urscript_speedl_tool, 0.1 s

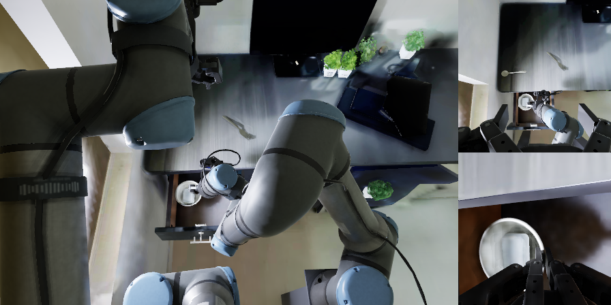R -113 1036 407, -31 93 20, 95 31 3, 7. L -91 441 408, -1 91 42, 100 0 3, 87. Camera 1146, -1 87 49, 100 1 0

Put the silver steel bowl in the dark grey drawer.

speedl(in_tool([-0.011, 0.019, 0.042, 0.00, 0.00, 0.00]), a=5) # right
rq_move(255) # right
speedl(in_tool([0.000, 0.000, 0.000, 0.00, 0.00, 0.00]), a=5) # left
rq_move(1) # left
